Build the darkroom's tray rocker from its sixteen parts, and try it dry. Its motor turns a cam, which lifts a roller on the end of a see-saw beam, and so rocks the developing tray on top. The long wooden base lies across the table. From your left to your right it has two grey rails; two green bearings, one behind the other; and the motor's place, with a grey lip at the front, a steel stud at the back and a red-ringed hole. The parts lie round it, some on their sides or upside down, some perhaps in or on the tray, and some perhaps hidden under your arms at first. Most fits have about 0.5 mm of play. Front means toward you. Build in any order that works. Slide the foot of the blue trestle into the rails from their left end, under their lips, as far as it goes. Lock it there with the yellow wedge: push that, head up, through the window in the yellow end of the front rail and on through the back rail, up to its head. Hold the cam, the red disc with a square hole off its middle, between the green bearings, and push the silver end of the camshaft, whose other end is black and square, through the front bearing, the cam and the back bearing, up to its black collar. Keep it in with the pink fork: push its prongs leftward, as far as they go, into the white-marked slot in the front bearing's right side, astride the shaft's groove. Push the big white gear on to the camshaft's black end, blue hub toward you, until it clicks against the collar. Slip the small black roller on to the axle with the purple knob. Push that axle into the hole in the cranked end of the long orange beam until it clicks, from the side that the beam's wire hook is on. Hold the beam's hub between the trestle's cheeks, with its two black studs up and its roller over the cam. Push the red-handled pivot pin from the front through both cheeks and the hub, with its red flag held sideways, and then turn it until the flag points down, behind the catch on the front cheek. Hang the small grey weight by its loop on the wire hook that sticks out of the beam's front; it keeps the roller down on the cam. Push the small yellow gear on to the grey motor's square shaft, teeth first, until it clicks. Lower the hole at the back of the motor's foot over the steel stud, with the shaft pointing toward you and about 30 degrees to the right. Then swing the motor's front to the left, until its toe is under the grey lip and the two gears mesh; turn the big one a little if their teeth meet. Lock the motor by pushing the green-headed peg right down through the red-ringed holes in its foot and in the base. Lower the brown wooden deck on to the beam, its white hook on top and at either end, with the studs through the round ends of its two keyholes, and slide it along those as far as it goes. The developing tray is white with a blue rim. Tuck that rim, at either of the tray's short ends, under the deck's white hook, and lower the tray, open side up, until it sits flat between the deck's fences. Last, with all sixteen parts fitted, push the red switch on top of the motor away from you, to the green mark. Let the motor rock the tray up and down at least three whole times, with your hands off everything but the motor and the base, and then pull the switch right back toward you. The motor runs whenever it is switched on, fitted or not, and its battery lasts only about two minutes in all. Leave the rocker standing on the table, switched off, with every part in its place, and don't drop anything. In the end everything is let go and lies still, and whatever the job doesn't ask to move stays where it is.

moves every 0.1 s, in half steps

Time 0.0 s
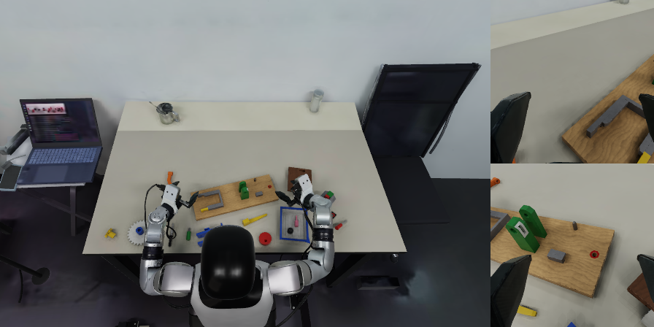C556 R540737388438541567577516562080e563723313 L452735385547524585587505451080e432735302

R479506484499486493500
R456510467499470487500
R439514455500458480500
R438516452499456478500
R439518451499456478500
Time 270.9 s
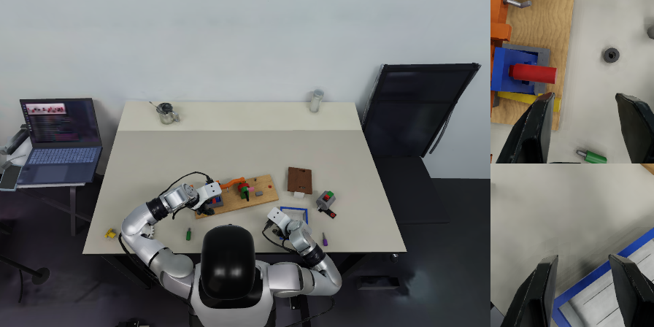C556 R536759355470585544566485574038e566724299 L476738363544588517535500406044e427696327

R577484484520540514500e503500405 L536548459501496494500
R579484481518540513500e497498409 L533552462501498494500
R550486487514524508500 L521534477
R546488486514524508500 L523534482
R557492475514528508500 L527542484502498496500
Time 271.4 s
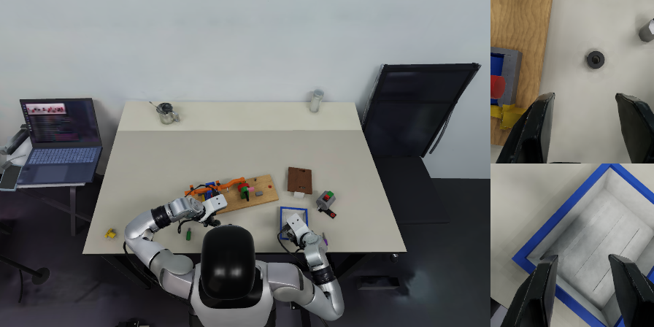C556 R549757352476577558582484555038e565725284 L480747358545587518536501407044e427702327

R548496476509524509500 L523540484
R554492478510524507500 L521542488
R558496469509526509500 L525548489
R548502467507524510500 L522544490
R550496468509524509500 L508524497
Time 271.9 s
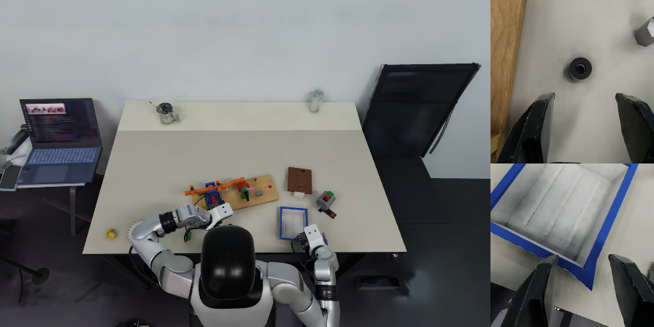C556 R562758345486571569594487533038e559725271 L486757355547587518537499407044e429710327

R554496463508526510500 L501510498
R548500462507524510500 L502506496
R545498463507522508500 L502504496
R542498464506520507500 L502504496
R541500462505520509500 L502504496
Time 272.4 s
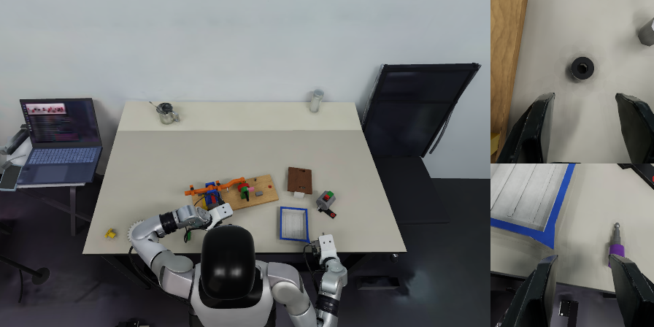C556 R573757338495566575599491514038e554725265 L486757355546587518537500407044e429710327

R534498469504516506500 L503502497
R528504477504514506500
R523508484502512505500
R519512487500510504500
R516510490501508503500
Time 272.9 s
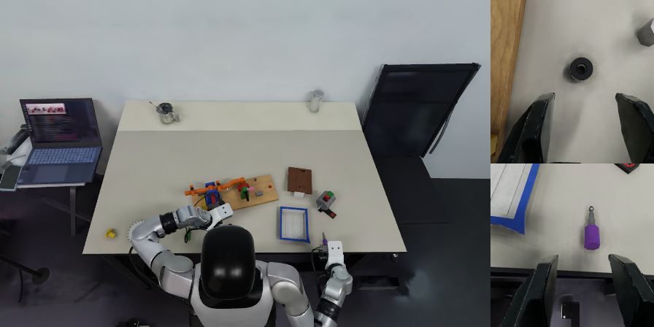C556 R579759335501563577600495503038e551726263 L486758355547586518537500407044e429710327

R513508491501506503500
R513508491501506503500
R516508490501506503500
R513508491501506503500
R509504491
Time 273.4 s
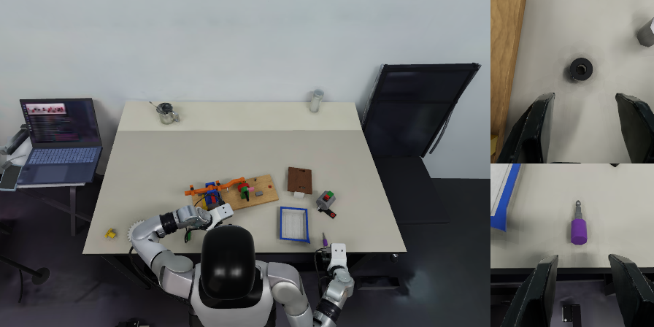C556 R582761335504562578600496498038e551727264 L486758355547586518537500407044e429710327

R501502492
R499500493
R499500493
R499498493
R498498495
hold
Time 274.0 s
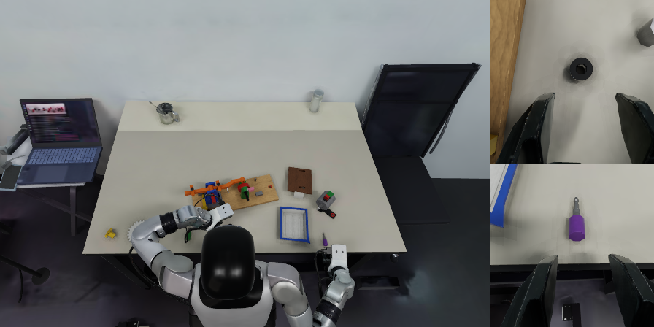C556 R582761334504562578600496497038e551727264 L486758355547587518537500407044e429711327

hold
hold
hold
R500512515499500502500 L509516504
R497520527498500504500 L516530507503502499500
R497524527 L517532512
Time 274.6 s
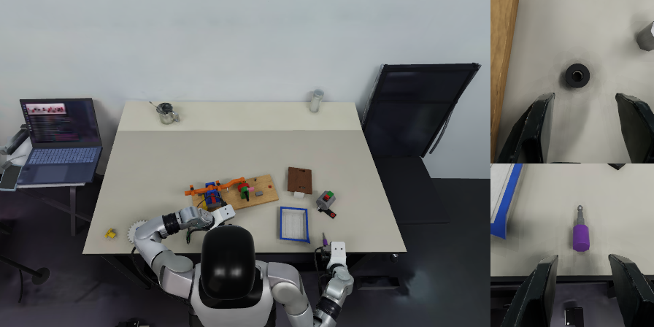C556 R581762337502561579600498498038e552728266 L488760355547586518536499407044e431712328

R499524522 L511528514
R500522520 L510524511
R499520517 L507522510
R500518515497500501500 L506518507
R500510511 L504512506
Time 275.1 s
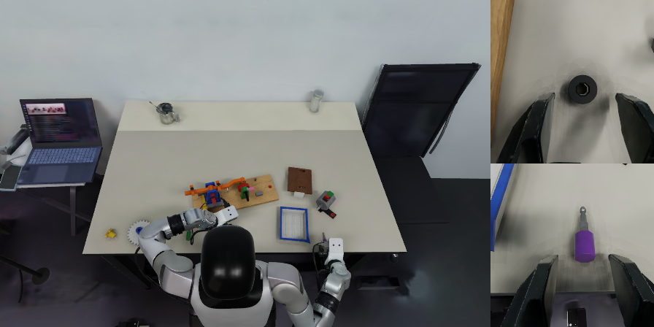C556 R581765340502563578600500498038e552730269 L490765357547586519536500407044e433715328

R500510511 L505512504
R500512511 L505514504
R501514513 L507516503
R501510513 L505512504
R500508509 L503508503
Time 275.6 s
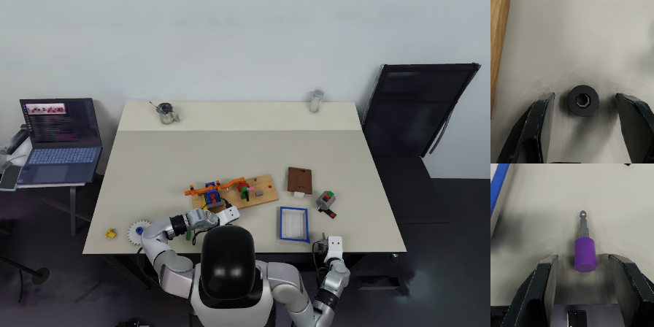C556 R581767343502562578600500498038e553731271 L492767357548586519536500407044e435716329

R498506504 L497508501
R499506502498500499462 L496506500500502504460
R500506500498500499462 L495506498500502504460
R500506500498500499475 L492506503502500505469
R500506500498500499486 L492506503502498505480
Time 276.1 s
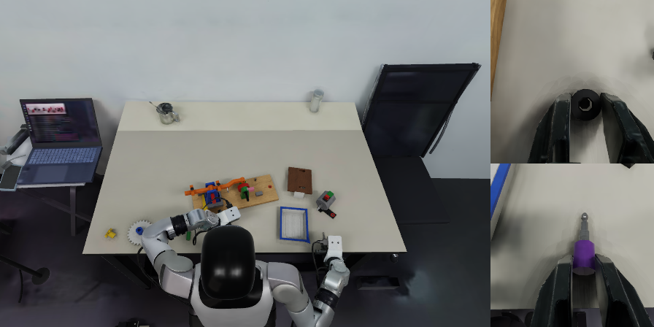C556 R581767343502562578600499498015e553731272 L493767357549585518535500406021e435716329

R500506500498500499486 L492506503500498504480
R500506500497500501486 L493506501501498503480
R499504497 L494504499
R499504497 L496504498
R499504497 L494506499
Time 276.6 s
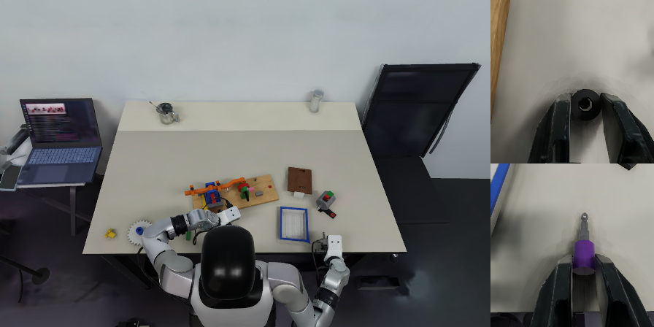C556 R581767344502562578600499499015e553731272 L493767358549585519535501406021e435716329

R499504497 L494506499
R499504497 L494506499
R499504497 L494506499
R499504497 L495506498
L495506498
L495506498
R499502497 L495506498
L495506498
R499502497 L495506498
R499502497 L494506499
R491462500502498501490 L493472492496500498490
R483420503506496501490 L492440488495500496490
R459414517518486499490 L496416479493500486490
R438422536531474499490 L512404474492502474490
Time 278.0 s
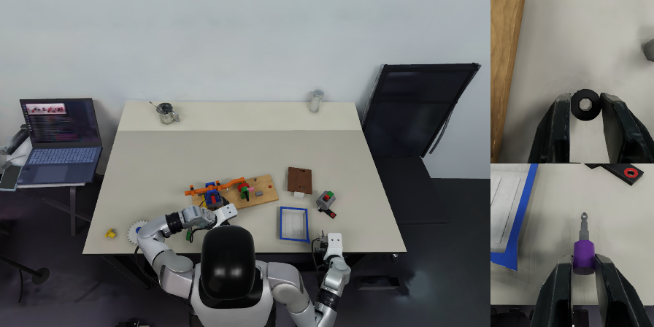C556 R577759343498562579600501501015e554729270 L490759356549585519537499407021e432713328

R445452530529478500490 L510428478494502480490
R440456532529474498490 L509428480494502475490
R432456535532472497490 L507422479491500472490
R440462530528476497490 L505432485492500474490
R438462527529476498490 L510432487492502470490
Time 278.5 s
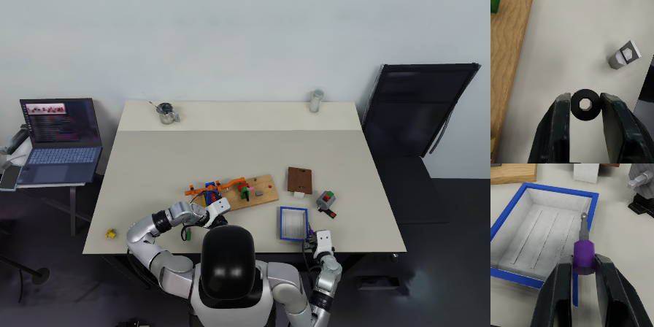C556 R565754348485548587599501517015e550731269 L489746353560579515538489408021e426707325

R430460528532472497490 L508428493492502468490
R440462526528476497490 L506438496494500473490
R438460527530474496490 L506438501493500473490
R430458530534472498490 L504434506490500469490
R438462525529476498490 L500442509493500473490
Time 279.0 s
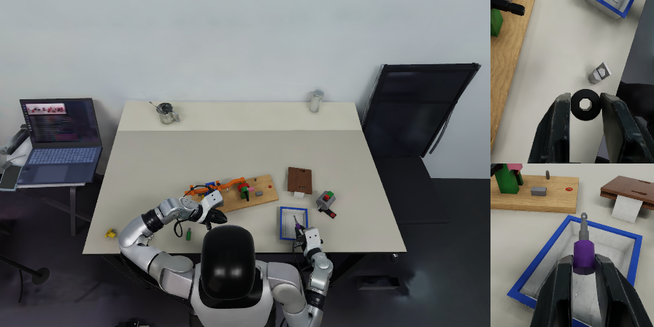C556 R553749352471534589595498531015e547733269 L488736353571569512536478409021e423704322

R439464523529476500490 L502442516493500471490e496500494
R429460525531474499490 L501438522494500469490e498502499
R439464523529478500490 L498450523495498476490
R436464521529476498490 L496450529495498476490
R428462523531472499490 L494446537493498471490
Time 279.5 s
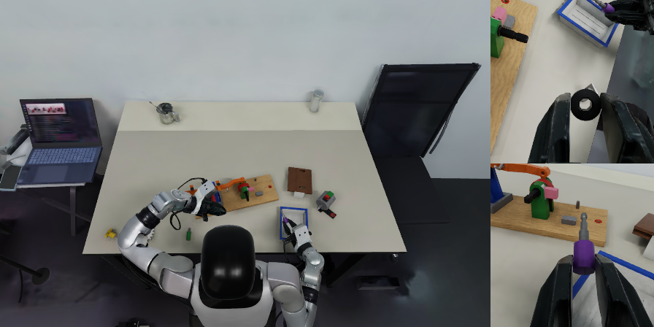C556 R540745357456519588589492546015e544736273 L487726357583556508532465412021e423704322

R438464520529476500490 L496452533496498474490
R435464519529476500490 L497454540496498474490
R427460520532474501490 L498450548495500472490
R436464515529476500490 L498458543496498474490
R434464514530476501490e501508531 L500472548495498476490
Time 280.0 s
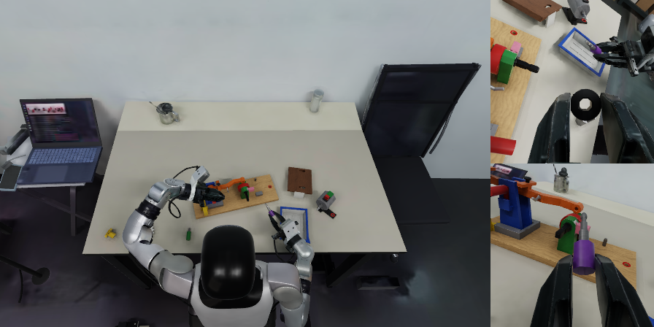C556 R528740362443505582581486557015e543739279 L486719366590543508528456415021e425703325

R426462517532474501490 L508476556495500472490
R438464516528478502490 L506478551497498477490
R436464515530476502490 L498486530499498487490
R427460515532474501490 L499486506503500493490
R438464511530476502490 L504484502504502495490
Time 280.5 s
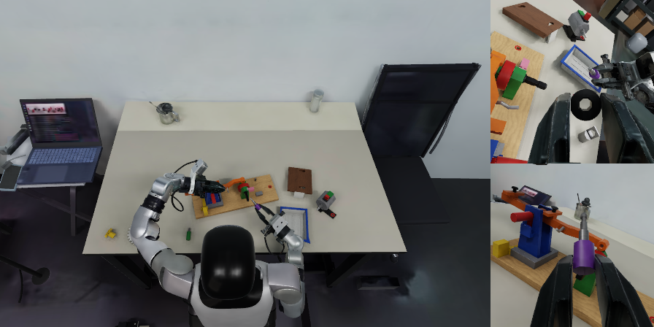C556 R514735366430491570570475567015e541741288 L486718374594533508525449418021e429704329

R437466509528476502490 L504482500504504495490
R436464511530476502490 L504482500504504495490
R438462511530478502490 L504486500504502495490
R447466507524482500490 L503492499
R454468504520486500490 L503494499
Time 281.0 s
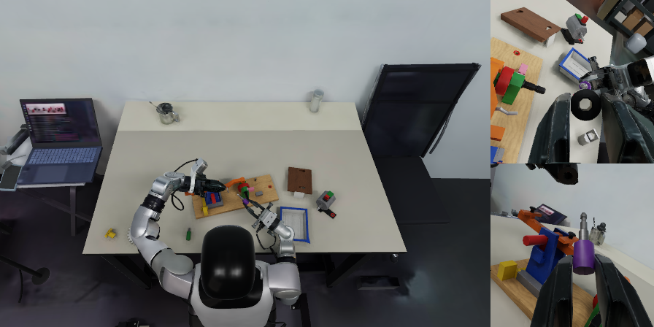C556 R504732369422483560562468572015e539742296 L487717374594532508524451416021e429704329

R460466502519488502490 L501494498
R464468501516490503490
R471468500516490503490
R474468499514492502490
R476468500514492502490
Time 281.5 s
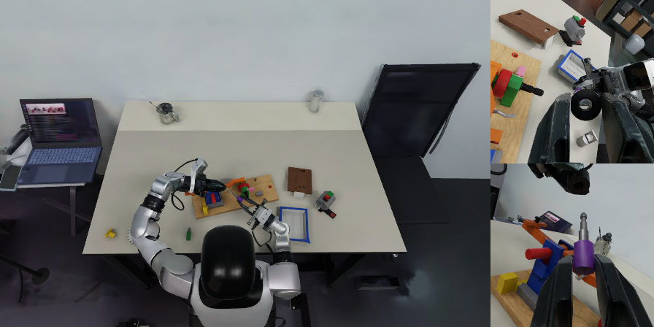C556 R498730371419480555558464573015e537742300 L487716374595531508523450416021e429704329

R476468500514492502490
R476468500514492502490
R479472497514494502490
R485474495514496502490
R488476497513496501490
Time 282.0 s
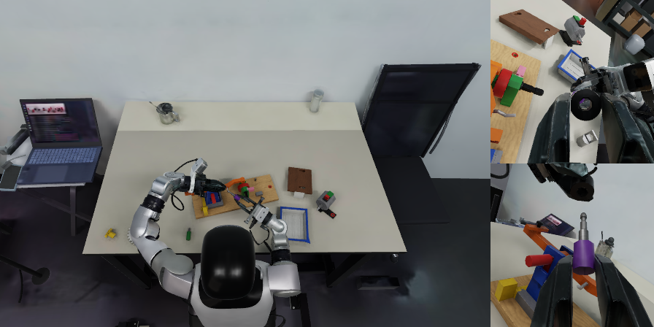C556 R496729371418479552556463574015e536742302 L487716374595531508523450416021e429704329

R489474495512496503490
R489474495512496503490
R491476496512496503490
R493480497510498502490
R496486498505498502490
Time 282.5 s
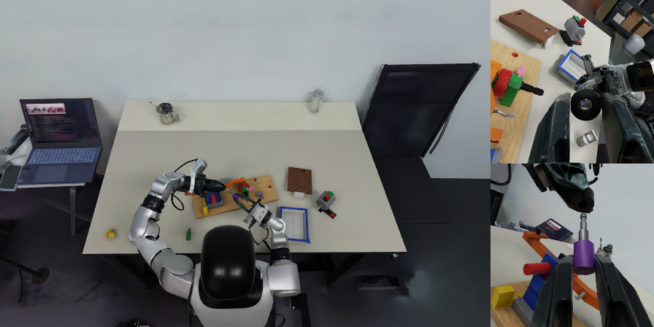C556 R495726371417476551556460573015e536741303 L487716374595531508523450416021e429704329

R498492499
R499494497
hold
hold
hold
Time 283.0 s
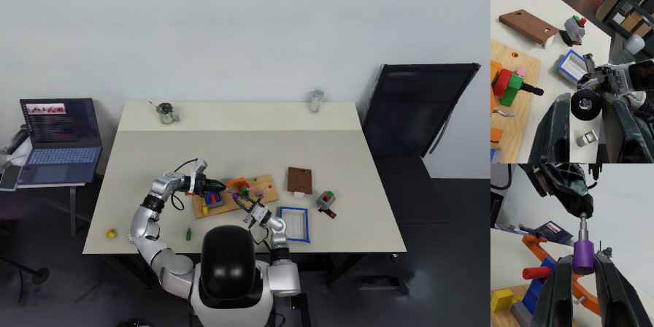C556 R494725371417475550556460572015e536741303 L487716374595531508523450416021e429704329

hold
L503500499
L506502496
L509500495
L511500494
L508500497
L505500498
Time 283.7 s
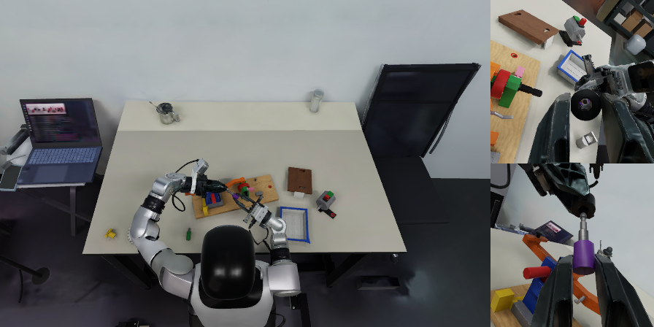C556 R494725371417475550556460573015e536741303 L488716373595531508523451416021e429704329

L503500497
L503500497
L503500497
hold
hold
L503502499499500497490
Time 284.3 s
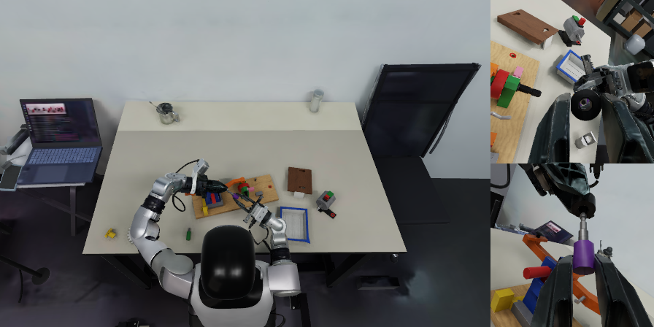C556 R495725371417475550556460573014e536741303 L488716373595531508523451416021e429705329

L505504498498500495490
L507506499499500493490
L507504499501498492490
L509504500502498495490
L512502499
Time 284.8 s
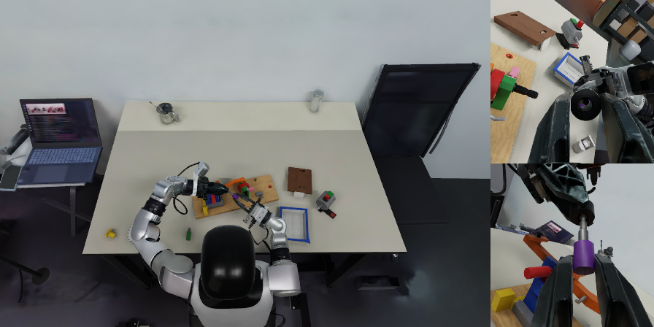C556 R494726371417475550556460573014e536741303 L490718372596527508522449417021e429707328

L512504497
L512506497
L512508497
L512508497
L510508498
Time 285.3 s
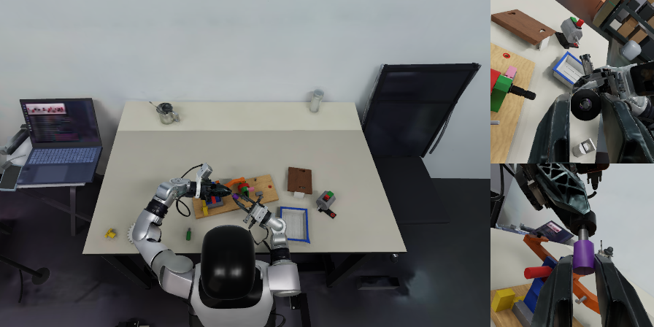C556 R494726371417475550556460573014e536741303 L492720371596527508522449417021e430709328

L510506498
L512506499
L512508497
L510508498
L510508498
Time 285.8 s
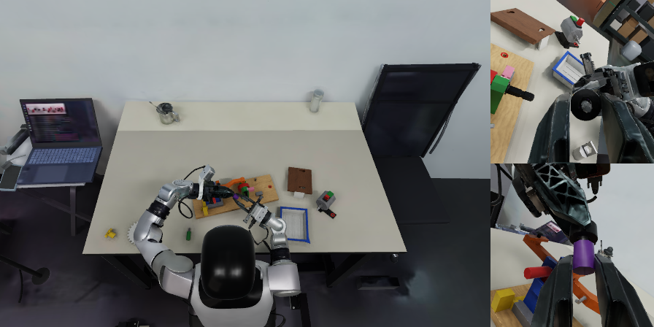C556 R494726371417475550556460573014e536741303 L494721371596527509522449417021e430710328

L507504499
L505502498
hold
hold
hold
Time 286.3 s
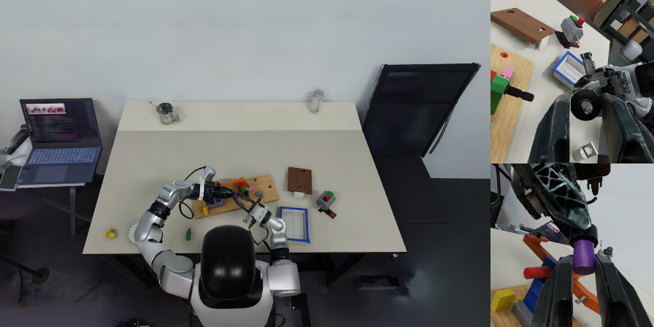C556 R494726371417475550556460573014e536741303 L495722371596527509522449417021e430711328

hold
L503500499501502498516
L503500499501502498516
L500500500500500500513
L497504501
L497504503
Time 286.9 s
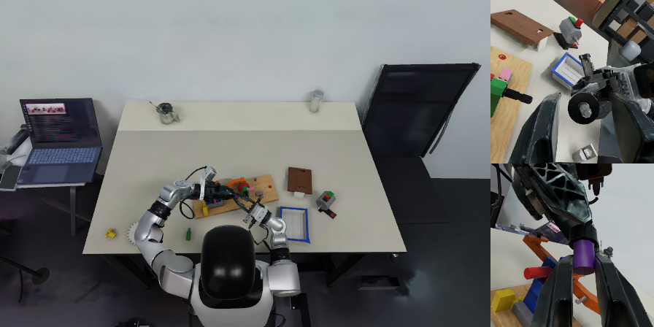C556 R494725371417475550556460573014e536741303 L495722371596526508521449416035e430710328

hold
hold
L477494498
L455488497
L440484497
L440482497
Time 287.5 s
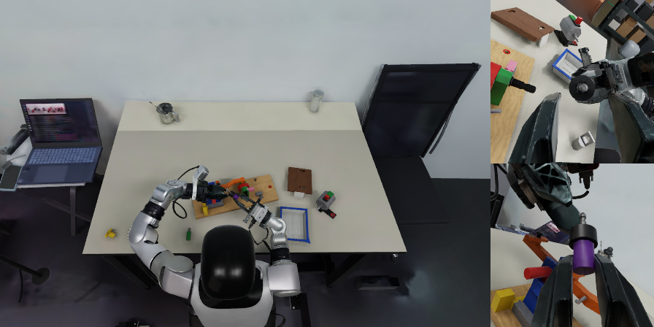C556 R494725371417475550556460573014e536741303 L489720370596527508521449417035e428709326

L432498504509502513500
L424510512516506527500
L417522518522506539500
L417526518521508540500
L413530518521506540500
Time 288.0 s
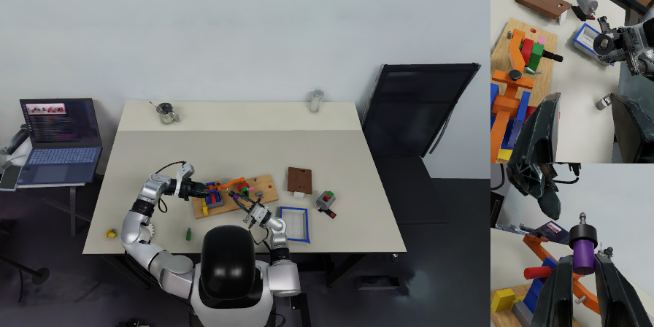C556 R494725371417475550556460573014e536741303 L472722372590544508525464410035e424702324

L412528520523506541500
L412528520522506543500
L415524519522508543500
L440520512515504531500
L445518510513504525500
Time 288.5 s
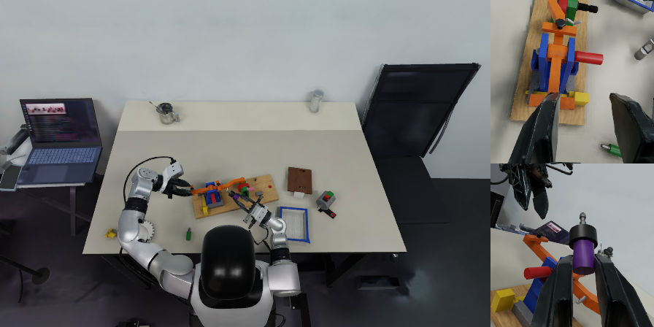C556 R494725371417475550556460573014e536741303 L456726375576564511527484405035e424699324

L449514510512504523500
L447514511513504525500
L459512508511502520500
L474518508508502517500
L483520508506502511500
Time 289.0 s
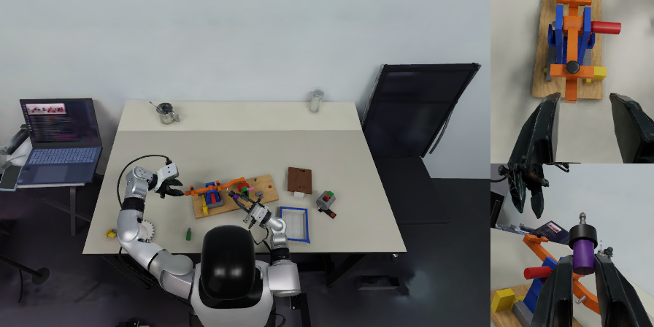C556 R494725371417475550556460573014e536741303 L449729377568572514526495404035e424698324

L490524508504500511500
L492524507504500511500e500494500
L493522506504500511500e500494500
L494518504503502508500
L496518505504502506500
